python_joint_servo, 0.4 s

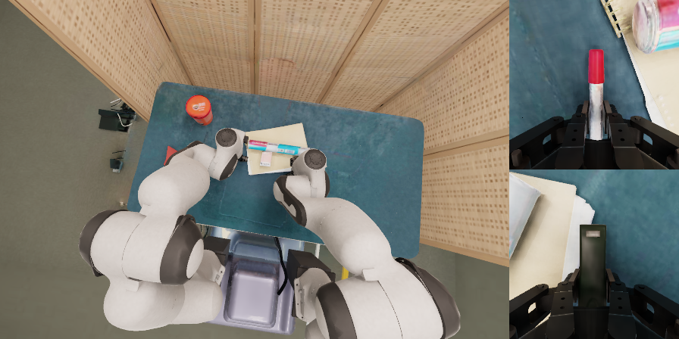R joints 30 20 -11 -136 9 156 26, 477 -96 39, 0 -1 -100, -86 -51 0, 27. L joints 9 25 -14 -134 14 157 -52, 509 196 20, 0 0 -100, -16 -99 0, 14. Camera 313 76 1003, 16 2 -99, 16 -99 0
right.servo_j([0.526, 0.356, -0.188, -2.382, 0.153, 2.724, 0.455])
right.gripper.move(0.027)
left.servo_j([0.165, 0.431, -0.240, -2.336, 0.249, 2.743, -0.911])
left.gripper.move(0.014)

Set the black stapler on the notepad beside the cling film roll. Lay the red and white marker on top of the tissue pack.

right.servo_j([0.534, 0.306, -0.201, -2.385, 0.127, 2.678, 0.473])
right.gripper.move(0.000)
left.servo_j([0.180, 0.378, -0.261, -2.347, 0.220, 2.701, -0.890])
left.gripper.move(0.000)
